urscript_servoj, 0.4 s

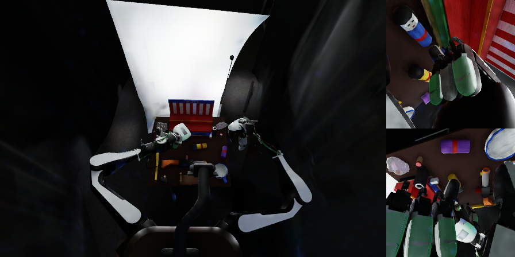R joints 19 -44 66 4 -62 -77, 403 -259 180, -53 45 -72, -83 -42 36, 53, tips 45 109 70, 47 33 76, 21 76 6, 35 74 -11, 48 72 -25. L joints 21 -73 64 82 15 4, 488 58 61, -7 -13 -99, 77 -64 3, 60, tips 30 -112 75, 31 -27 78, 20 -73 13, 36 -71 1, 49 -73 -16. Camera -101 -20 1123, 54 0 -84, 0 -100 1
servoj([0.3370, -0.7731, 1.1542, 0.0617, -1.0785, -1.3485]) # right
rq_move(112) # right
set_thumb([0.045, 0.109, 0.070]) # right
set_index([0.047, 0.033, 0.076]) # right
set_middle([0.021, 0.076, 0.006]) # right
set_ring([0.035, 0.074, -0.011]) # right
set_little([0.048, 0.072, -0.025]) # right
servoj([0.3651, -1.2809, 1.1125, 1.4235, 0.2583, 0.0618]) # left
rq_move(97) # left
set_thumb([0.030, -0.112, 0.075]) # left
set_index([0.031, -0.027, 0.078]) # left
set_middle([0.020, -0.073, 0.013]) # left
set_ring([0.036, -0.071, 0.001]) # left
set_little([0.049, -0.073, -0.016]) # left

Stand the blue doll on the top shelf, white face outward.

rq_move(119) # right
set_thumb([0.045, 0.110, 0.070]) # right
set_index([0.047, 0.032, 0.076]) # right
servoj([0.3868, -1.2773, 1.1502, 1.3471, 0.0538, 0.3925]) # left
rq_move(51) # left
set_thumb([0.030, -0.115, 0.075]) # left
set_index([0.030, -0.024, 0.079]) # left
